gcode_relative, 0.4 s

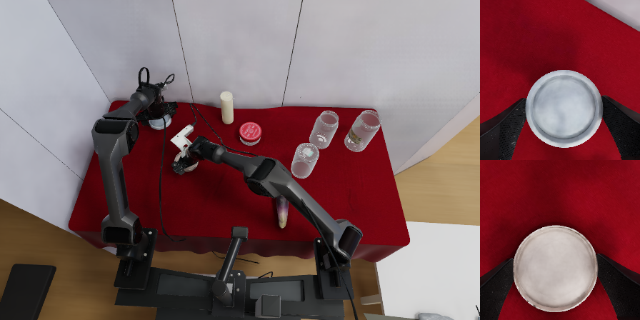R 344 208 22, 28 39 -88, 80 -60 -1, 93. L 500 332 77, 25 15 -96, 50 -87 0, 88. Camera -195 -33 976, 50 3 -87, 5 -100 0

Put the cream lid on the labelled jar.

T1 G91 G1 X16.5 Y-52.7 Z40.2 A-0.5 B3.0 C-4.2 S80.1
T2 G91 G1 X0.0 Y0.0 Z0.0 A0.0 B0.0 C0.0 S75.2
